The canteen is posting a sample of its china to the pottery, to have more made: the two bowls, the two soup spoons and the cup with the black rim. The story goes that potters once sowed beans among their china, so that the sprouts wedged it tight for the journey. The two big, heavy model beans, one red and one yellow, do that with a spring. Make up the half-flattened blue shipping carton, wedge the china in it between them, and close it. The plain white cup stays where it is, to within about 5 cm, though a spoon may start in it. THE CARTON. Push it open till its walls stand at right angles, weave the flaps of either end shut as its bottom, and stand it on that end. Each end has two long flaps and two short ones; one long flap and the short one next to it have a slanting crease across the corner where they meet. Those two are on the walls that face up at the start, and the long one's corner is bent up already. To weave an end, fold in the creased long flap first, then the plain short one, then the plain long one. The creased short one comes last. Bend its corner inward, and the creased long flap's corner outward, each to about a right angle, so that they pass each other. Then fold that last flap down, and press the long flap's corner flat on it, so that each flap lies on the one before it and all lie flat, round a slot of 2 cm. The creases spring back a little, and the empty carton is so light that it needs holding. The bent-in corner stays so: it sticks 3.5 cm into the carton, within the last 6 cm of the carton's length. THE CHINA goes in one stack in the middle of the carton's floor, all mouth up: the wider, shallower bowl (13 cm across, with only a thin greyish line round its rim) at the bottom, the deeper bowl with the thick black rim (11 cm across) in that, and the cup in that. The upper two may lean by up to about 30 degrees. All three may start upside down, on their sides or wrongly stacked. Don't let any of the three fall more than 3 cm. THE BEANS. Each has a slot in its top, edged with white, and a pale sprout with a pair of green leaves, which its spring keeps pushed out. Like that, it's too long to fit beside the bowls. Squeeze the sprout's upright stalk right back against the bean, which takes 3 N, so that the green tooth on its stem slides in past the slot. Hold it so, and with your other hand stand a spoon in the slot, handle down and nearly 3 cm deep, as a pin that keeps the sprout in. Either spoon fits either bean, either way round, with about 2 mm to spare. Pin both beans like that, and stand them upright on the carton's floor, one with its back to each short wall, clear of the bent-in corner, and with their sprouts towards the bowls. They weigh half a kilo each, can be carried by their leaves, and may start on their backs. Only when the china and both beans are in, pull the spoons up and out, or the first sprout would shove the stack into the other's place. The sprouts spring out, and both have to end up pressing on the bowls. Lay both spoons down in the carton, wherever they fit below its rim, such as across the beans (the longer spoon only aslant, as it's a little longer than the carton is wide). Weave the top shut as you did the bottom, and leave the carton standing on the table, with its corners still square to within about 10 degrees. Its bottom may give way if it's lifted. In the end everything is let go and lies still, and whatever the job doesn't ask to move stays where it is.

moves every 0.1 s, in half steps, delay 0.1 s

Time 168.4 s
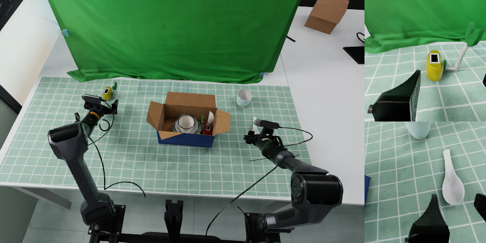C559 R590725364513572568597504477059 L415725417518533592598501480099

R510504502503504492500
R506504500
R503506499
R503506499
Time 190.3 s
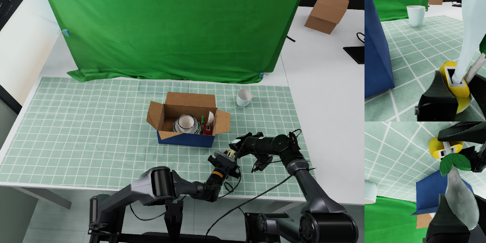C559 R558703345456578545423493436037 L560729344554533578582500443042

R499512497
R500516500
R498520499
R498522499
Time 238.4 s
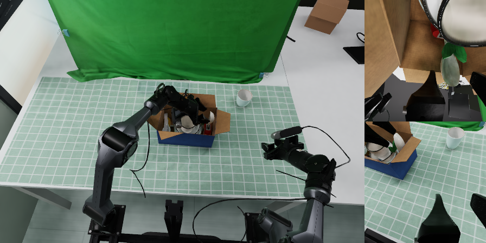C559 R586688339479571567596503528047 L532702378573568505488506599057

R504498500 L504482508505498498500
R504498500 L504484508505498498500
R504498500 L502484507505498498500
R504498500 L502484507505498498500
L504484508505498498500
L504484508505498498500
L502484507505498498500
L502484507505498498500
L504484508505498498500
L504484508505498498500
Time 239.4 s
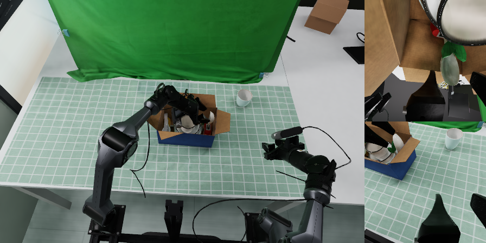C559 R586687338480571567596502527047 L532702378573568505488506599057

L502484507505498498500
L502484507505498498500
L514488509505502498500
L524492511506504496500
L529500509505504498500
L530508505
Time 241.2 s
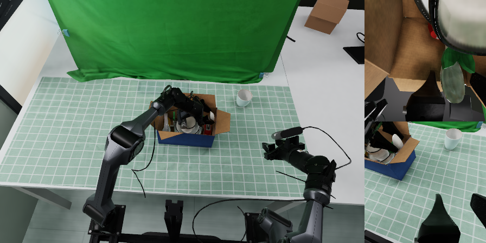C559 R586687338480571568596502527047 L538707380574567503490506599057

L503484503505500498500
L503486503505500498500
L504486501
L504486501
L504486501
L504486501
L504486501
L504486501
L504486501
L504486501
L504488501
L502488501
L501488503
L501488503
L501488503
L501488503
L503482503
L503478503
L503480503
L501486503
L498498499
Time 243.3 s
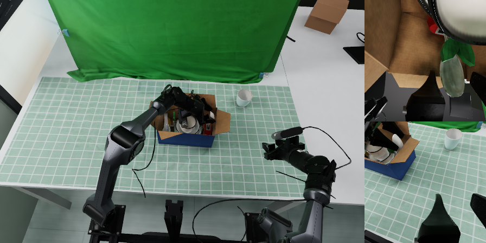C559 R586687338480571568596502527047 L539705380575566504490505599057

L497506497
L495508496
L497506497
L496504499
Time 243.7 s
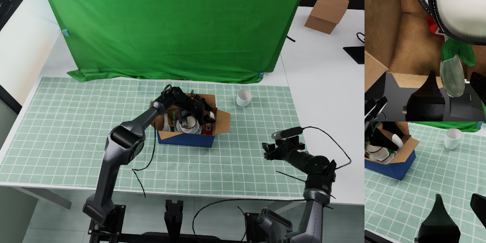C559 R586687338480571568596502527047 L539706380575566504490505599057

hold
hold
L498500499502500501494
L498500499502500501494
L498500499500500500488
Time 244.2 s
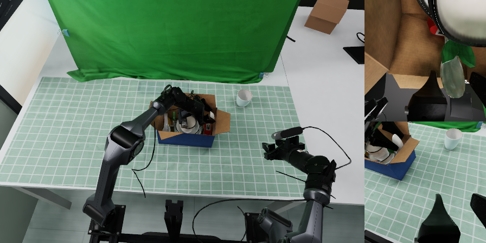C559 R586687338480571568596502527047 L539706380575566504490504599052

L498502499500500500488
L498502499500500500488
L498502499500500500488
L498502499499498502488
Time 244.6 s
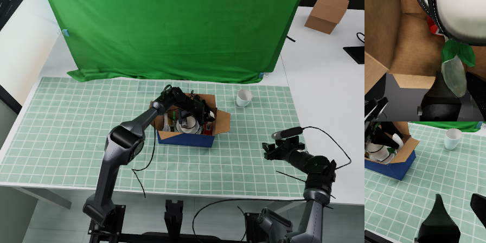C559 R586687338480571568596502527047 L539705380575566504491504599037

L497502501499498502488
L498502499500498500494
L498502499500500500494
L498502499499500502494
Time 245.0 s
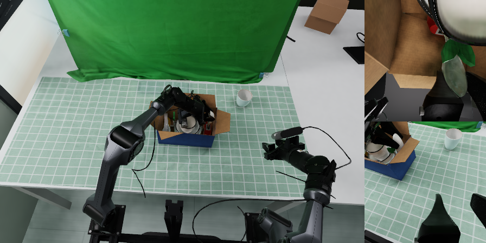C559 R586687338480571568596502527047 L539705380575566505490504599036

L498502499499500502504
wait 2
L497490501
L498478499
L498468499
L497460501
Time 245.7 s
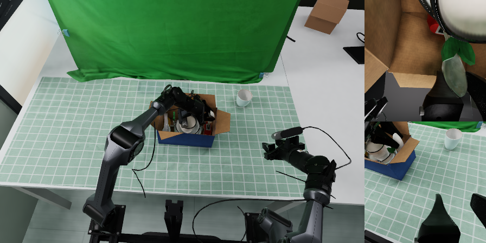C559 R586687338480571568596502527047 L539705380574567505490504599036

L496456500
L496454500
L496454500506500496500
L496458500507500492500
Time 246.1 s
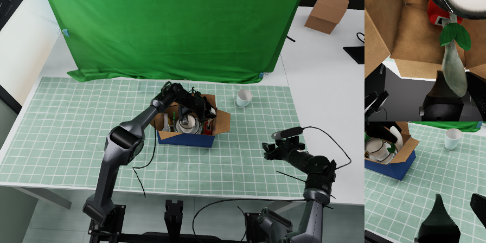C559 R586687338480571568596502527047 L539698380575566505490504599036

L496462500510500491500
L496466499510500489500
L497478501507498492500
L499488504504498495500
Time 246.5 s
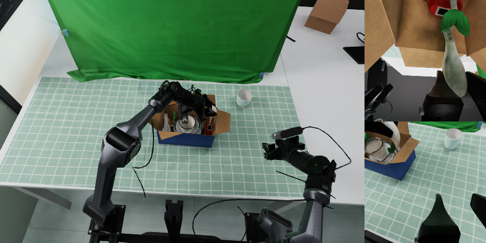C559 R586687338480571568596502527047 L540693379578562507491499600036

L498494506
L496498505
L497498503
L496498505
L498496506
L498496506
L498496506
L496496505
L498496506
L498496506
L498496506
L496470500521510501500
L493444495541520505500
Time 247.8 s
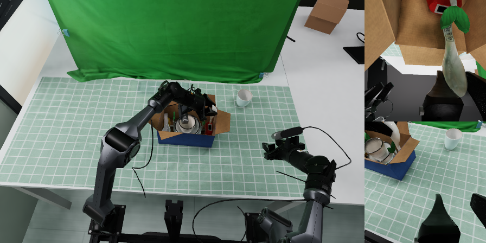C559 R586687338480571568596502527047 L540692379578562507492498600036

L491434490557530508500
L490434488563534513500
L492448482564538517500
L492460480563538521500
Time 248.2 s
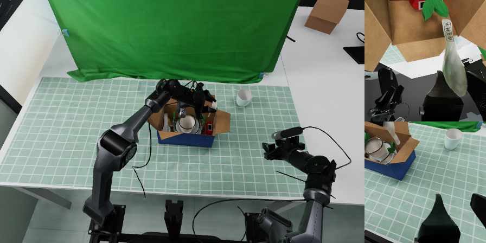C559 R586687338480571568596502527047 L538683377577563513511467594036

L491470479560540522500
L491476479559540524500
L489484479559542526500
L489490479556542527500
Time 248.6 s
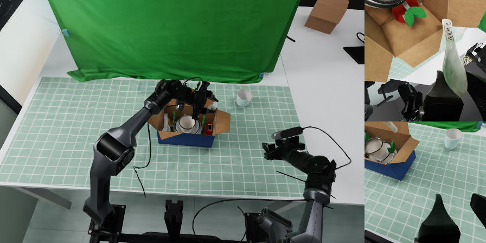C559 R586687338480571568596502527047 L537678374573567518536442573036

L487502478555544531500
L487512478551544534500
L487524478548546537500
L487530478546546536500
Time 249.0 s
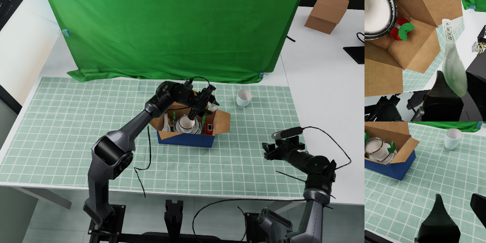C559 R586687338480571568596502527047 L536679370566572520560433542036

L486540480544548537500
L485548482543548539500
L487564484538550542500
L488576485535550545500
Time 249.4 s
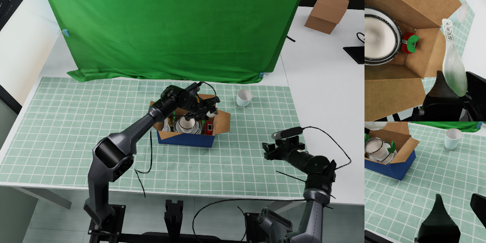C559 R586687338480571568596502527047 L534686367557580521580441508036

L491606490525550548500
L491638495517550551500
L492610499510534538500
L490566498504518523500
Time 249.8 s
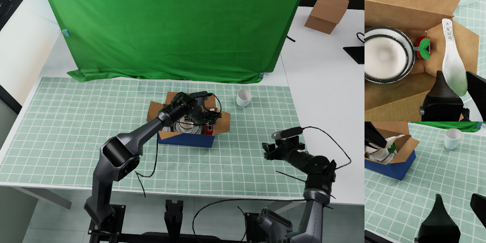C559 R586687338480571568596502527047 L534702365542589517590461479036

L494538504500506513500
L499532508497502509500
L502540511494502511500
L501542513494502511500
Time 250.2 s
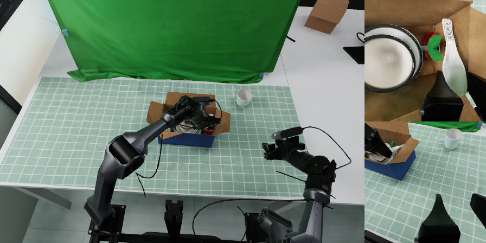C559 R586687338480571568596502527047 L534707365539591515591465478036

L501542515496502511500
L500540517496500511500
L497528514497500509500
L494516511498500506500
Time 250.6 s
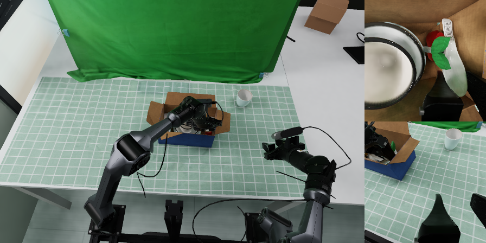C559 R586687338480571568596502527047 L535713367535593512592468478036

L495508507
L495504507
L495504507
L495504507
L495504507
L496504505
L496504505
